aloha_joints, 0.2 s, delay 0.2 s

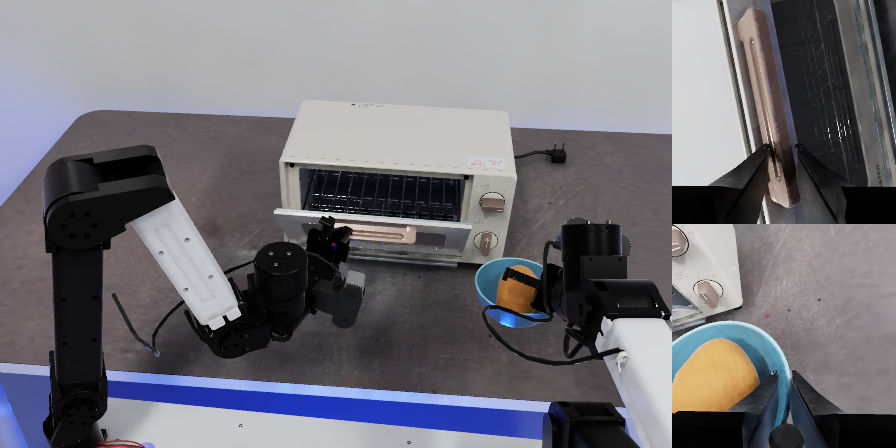R joints 7 25 25 -36 7 22, 222 -298 123, 79 -3 -62, -22 -95 -23, 9. L joints -62 101 30 71 -41 101, 288 -1 144, 93 -36 0, 7 19 -98, 19. Camera -485 -78 734, 80 9 -59, 11 -99 0
[-1.082, 1.770, 0.519, 1.246, -0.718, 1.764, 0.22, 0.123, 0.428, 0.434, -0.630, 0.123, 0.388, 0.10]

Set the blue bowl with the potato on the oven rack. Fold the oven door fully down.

[-1.129, 1.802, 0.485, 1.300, -0.764, 1.803, 0.00, -0.050, 0.433, 0.447, -0.610, -0.036, 0.276, 0.00]
